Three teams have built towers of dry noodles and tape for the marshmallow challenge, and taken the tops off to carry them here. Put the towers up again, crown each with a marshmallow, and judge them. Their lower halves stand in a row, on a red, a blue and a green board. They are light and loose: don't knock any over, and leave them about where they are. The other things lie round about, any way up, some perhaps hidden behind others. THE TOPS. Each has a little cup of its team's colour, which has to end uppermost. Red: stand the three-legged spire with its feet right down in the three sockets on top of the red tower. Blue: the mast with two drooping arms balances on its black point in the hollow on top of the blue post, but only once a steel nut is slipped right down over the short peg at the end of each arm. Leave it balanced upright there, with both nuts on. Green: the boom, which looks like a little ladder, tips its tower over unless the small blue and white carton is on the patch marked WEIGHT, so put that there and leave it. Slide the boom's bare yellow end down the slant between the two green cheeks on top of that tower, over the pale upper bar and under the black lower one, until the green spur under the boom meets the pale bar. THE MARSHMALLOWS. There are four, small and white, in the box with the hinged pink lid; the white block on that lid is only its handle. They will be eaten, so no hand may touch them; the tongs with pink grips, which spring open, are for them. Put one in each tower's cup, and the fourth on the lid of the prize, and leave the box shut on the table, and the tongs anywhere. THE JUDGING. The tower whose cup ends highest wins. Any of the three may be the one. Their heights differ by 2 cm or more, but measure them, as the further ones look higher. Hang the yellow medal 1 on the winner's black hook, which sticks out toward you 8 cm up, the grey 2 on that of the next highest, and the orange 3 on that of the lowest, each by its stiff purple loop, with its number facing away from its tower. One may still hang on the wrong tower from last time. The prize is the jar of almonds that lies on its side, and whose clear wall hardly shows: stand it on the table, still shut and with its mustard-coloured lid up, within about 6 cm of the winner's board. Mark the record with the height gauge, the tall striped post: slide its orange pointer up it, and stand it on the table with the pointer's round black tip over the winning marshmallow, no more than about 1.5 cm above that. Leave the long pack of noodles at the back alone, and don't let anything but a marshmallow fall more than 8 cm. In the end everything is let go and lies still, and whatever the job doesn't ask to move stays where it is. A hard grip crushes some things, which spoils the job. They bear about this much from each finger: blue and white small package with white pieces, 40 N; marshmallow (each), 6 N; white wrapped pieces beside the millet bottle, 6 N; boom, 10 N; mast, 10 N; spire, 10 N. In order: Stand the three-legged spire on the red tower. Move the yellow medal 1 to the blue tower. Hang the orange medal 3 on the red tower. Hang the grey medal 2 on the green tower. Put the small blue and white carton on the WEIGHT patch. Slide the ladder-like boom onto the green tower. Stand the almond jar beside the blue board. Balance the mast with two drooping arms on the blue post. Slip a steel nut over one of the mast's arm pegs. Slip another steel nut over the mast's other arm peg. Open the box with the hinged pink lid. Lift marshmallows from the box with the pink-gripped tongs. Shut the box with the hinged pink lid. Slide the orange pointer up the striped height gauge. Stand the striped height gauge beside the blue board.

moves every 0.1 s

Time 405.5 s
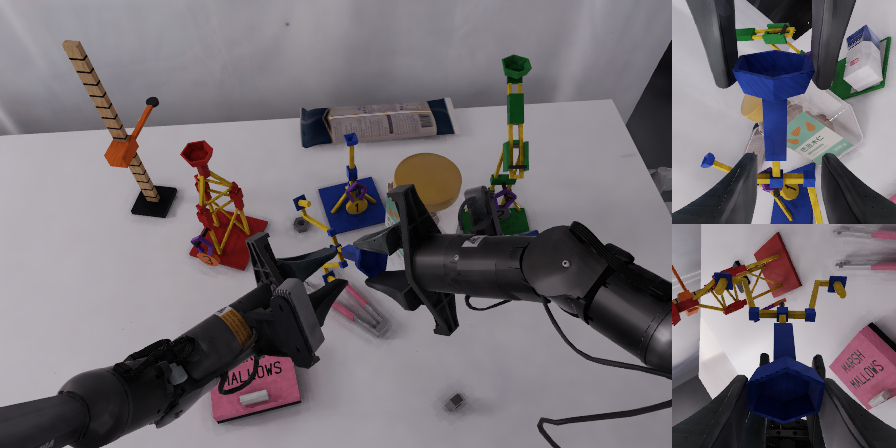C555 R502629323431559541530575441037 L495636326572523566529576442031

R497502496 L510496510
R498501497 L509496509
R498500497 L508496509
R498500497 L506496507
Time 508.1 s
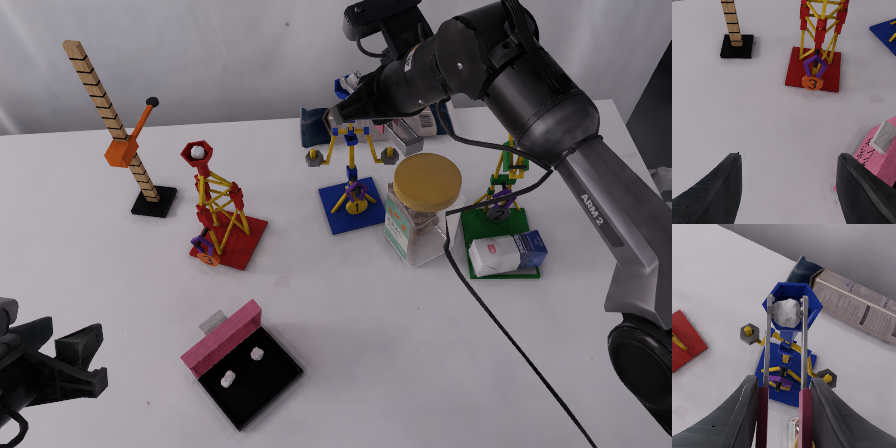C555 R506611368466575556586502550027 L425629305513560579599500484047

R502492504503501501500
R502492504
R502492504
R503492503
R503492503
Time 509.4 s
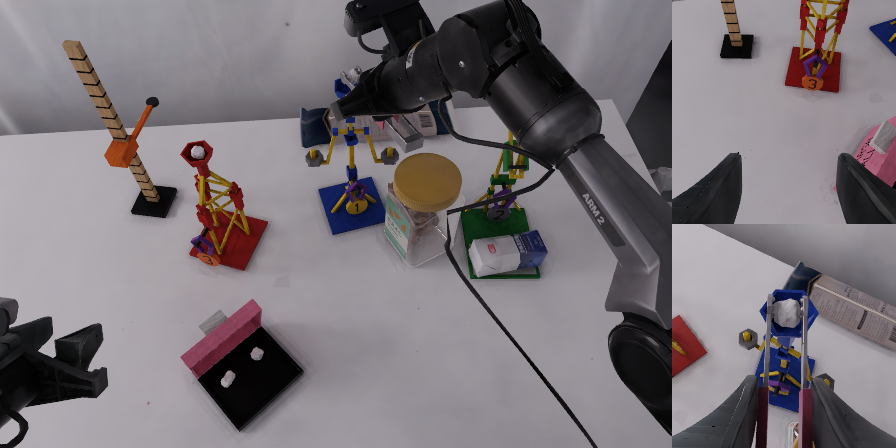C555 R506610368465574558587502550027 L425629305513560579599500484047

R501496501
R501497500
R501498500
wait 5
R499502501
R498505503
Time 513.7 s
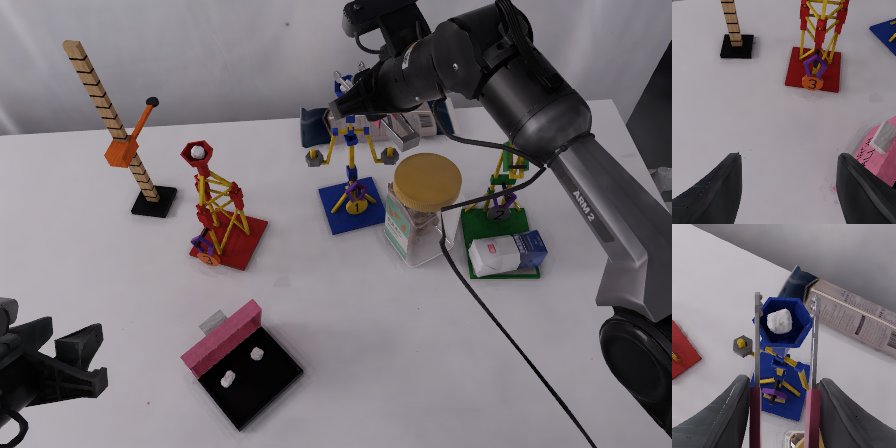C555 R505612371466573559587501549036 L425629305513560579599500484047

R498505499
R499505500
R499505500
R499504500
R499504500
R499504499
R499504499
R499503499
R499503499
R499503500
R499503500
R499503499
R499503499
R499503500
R499503500
R499503499
R501494494
R504486488
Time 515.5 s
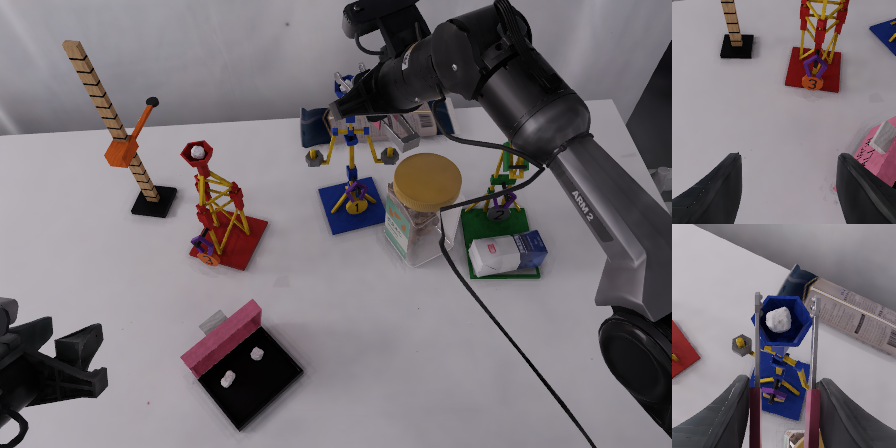C555 R506612371466574558587501549036 L425629305513560579599500484047

R500486473496500499500
R496487460494499498500
R484506447490498496500
R476526439487497493500
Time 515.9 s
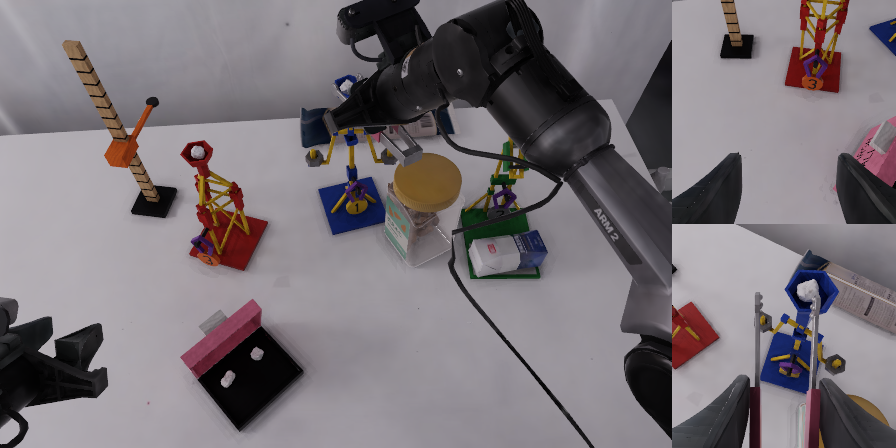C555 R504609359467577554586502550036 L425629305513560579599500484047

R472540433485496492500
R473544431485495491500
R475544431486494491500
R476544432487492491500
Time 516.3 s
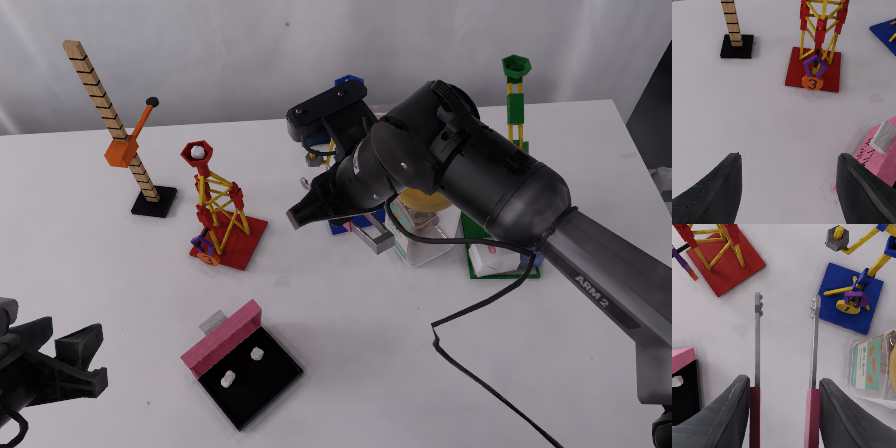C555 R495623336472588539583501556036 L425629305513560579599500484047

R476547435489490492500
R475550438490489492500
R473554444493488494500
R471557449495487495500
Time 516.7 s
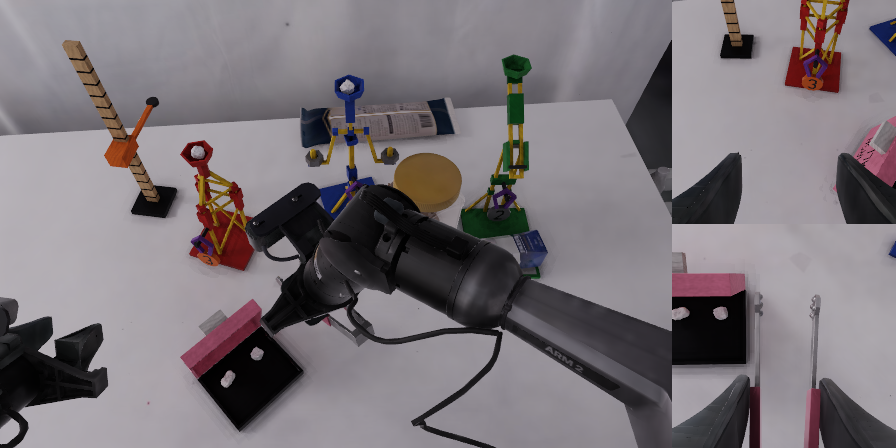C555 R487640315476593527575501566036 L425629305513560579599500484047

R472559458496487497500
R473560466497488497500
R476555481498492498500
R478549492499495499500
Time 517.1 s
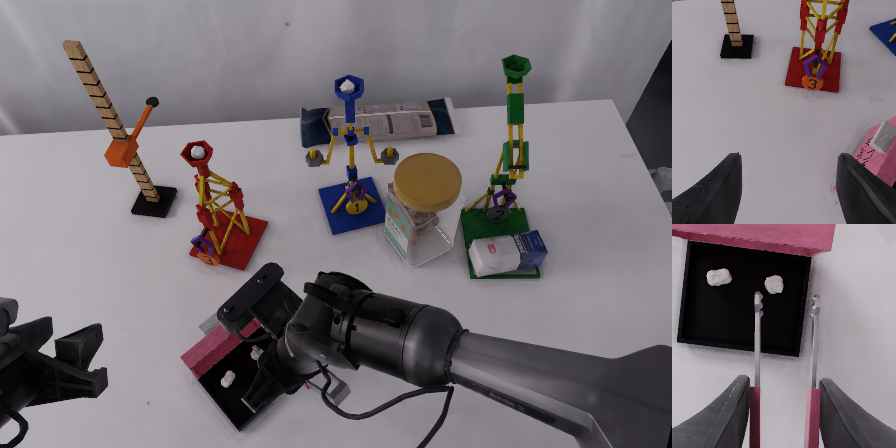C555 R479658305475594521566500575036 L425629305513560579599500484047

R483537501
R488529506
R494517504
R497508503
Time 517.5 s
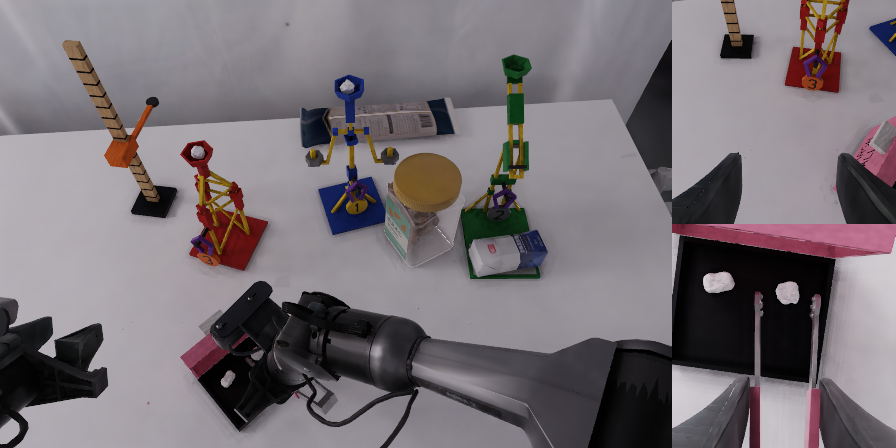C555 R476667306475595520565501576036 L425629305513560579599500484047

R498502501
hold
hold
hold
R497505502
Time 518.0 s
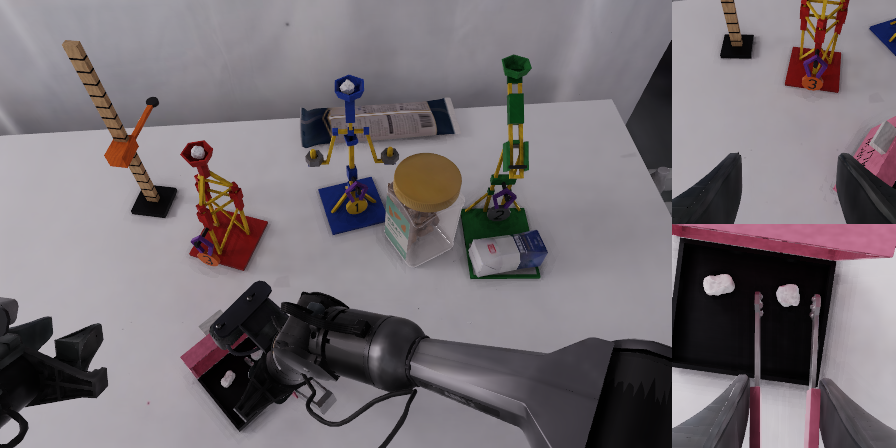C555 R475667306475595521565501576036 L425629305513560579599500484047

R496508504500500498500
R497510504
R498509503
R498509503
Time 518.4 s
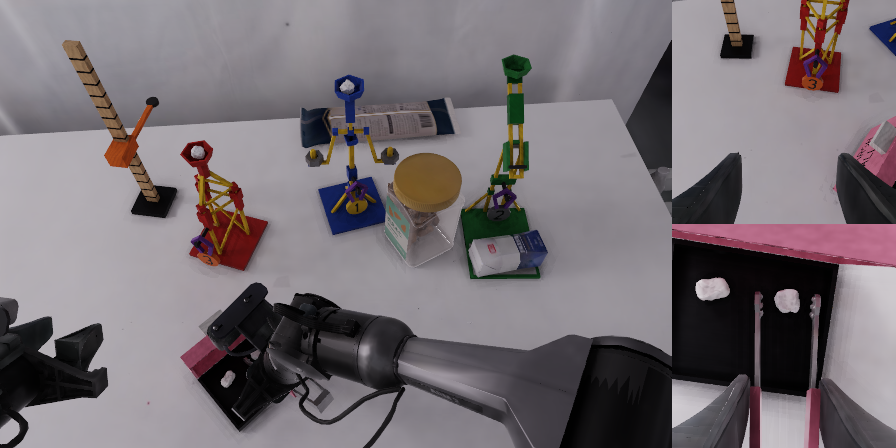C555 R474670307477595521565499576036 L425629305513560579599500484047

R497508503
R497507503
R497507503
R498505502
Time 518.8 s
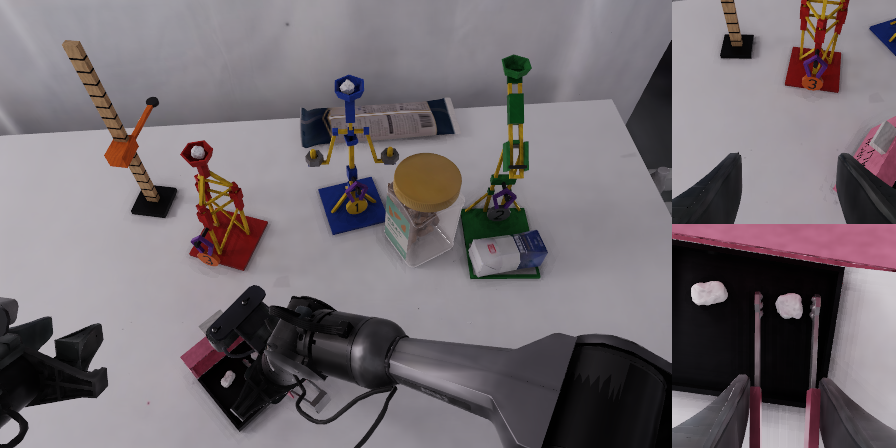C555 R473673308477595521565499576036 L425629305513560579599500484047

R499503502
hold
hold
hold
R501500501500501500495
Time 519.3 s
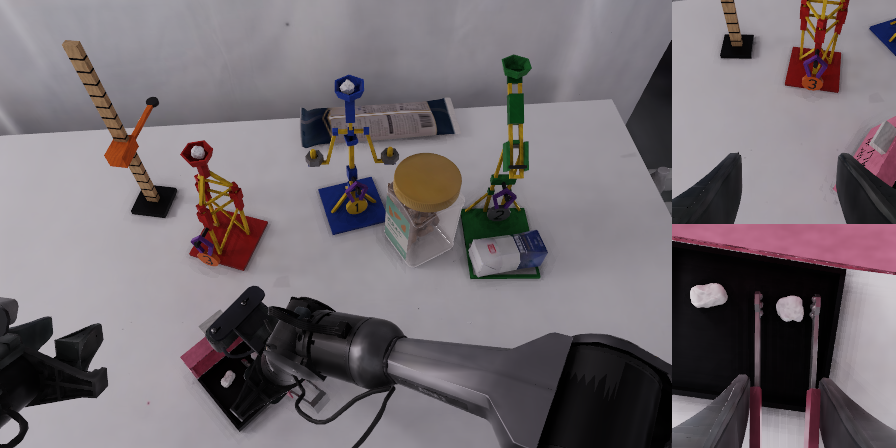C555 R473673308477595521565499576035 L425629305513560579599500484047

R501500500500501500495
R500500500500500500493
R501500500500500500493
R501500500500500500493
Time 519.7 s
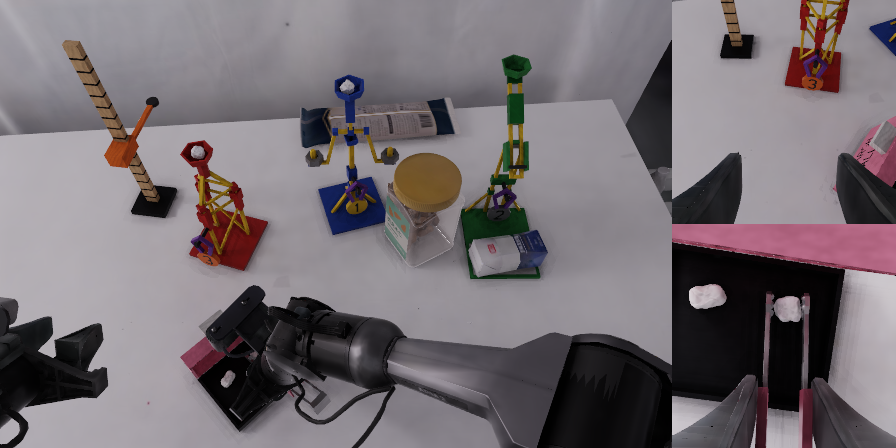C555 R473673308476595521565499576027 L425629305513560579599500484047

R501500500500500500494
R501500500500500500495
hold
hold
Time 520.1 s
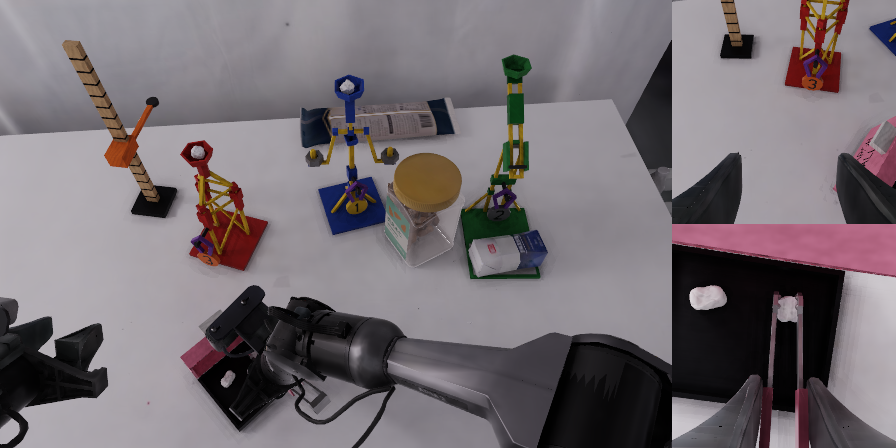C555 R473673308476595521565500576023 L425629305513560579599500484047

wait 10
R503491496
R507482491
R512471488
R517466485
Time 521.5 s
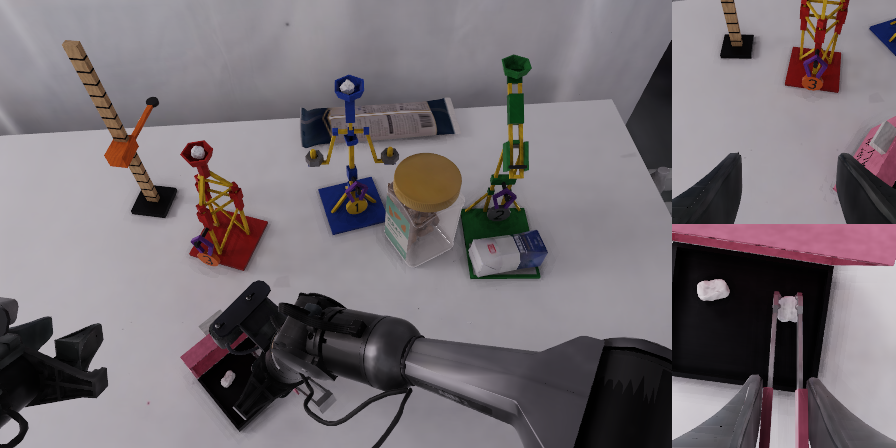C555 R475667307475594522565500576023 L425629305513560579599500484047

R527463499499505499500
R536461514499510499500
R546461530500515500500
R551462540500518501500
